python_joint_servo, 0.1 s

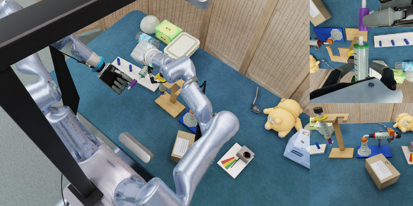R joints 94 -95 73 -70 76 44 -207, 392 186 292, 30 -16 -94, 3 99 -15, 29, tips 3 73 131, 5 126 138, -7 87 84, -25 86 81, -44 91 80. L joints -30 -38 -23 -103 -7 -33 -33, 309 190 266, 21 -95 22, 31 -15 -94, 16, tips -1 73 134, 1 115 141, 11 83 87, 29 84 82, 48 90 80. Camera -112 -302 1196, 38 34 -86, 67 -74 0
right.servo_j([1.639, -1.656, 1.276, -1.216, 1.334, 0.774, -3.609])
right.gripper.move(0.029)
right.move_thumb(0.003, 0.073, 0.131)
right.move_index(0.005, 0.126, 0.138)
right.move_middle(-0.007, 0.087, 0.084)
right.move_ring(-0.025, 0.086, 0.081)
right.move_little(-0.044, 0.091, 0.080)
left.servo_j([-0.520, -0.662, -0.409, -1.796, -0.125, -0.568, -0.576])
left.gripper.move(0.016)
left.move_thumb(-0.001, 0.073, 0.134)
left.move_index(0.001, 0.115, 0.141)
left.move_middle(0.011, 0.083, 0.087)
left.move_ring(0.029, 0.084, 0.082)
left.move_little(0.048, 0.090, 0.080)

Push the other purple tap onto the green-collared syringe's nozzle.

right.servo_j([1.640, -1.659, 1.277, -1.215, 1.334, 0.773, -3.608])
right.gripper.move(0.000)
right.move_index(0.005, 0.125, 0.138)
left.servo_j([-0.497, -0.671, -0.429, -1.814, -0.142, -0.536, -0.554])
left.gripper.move(0.000)
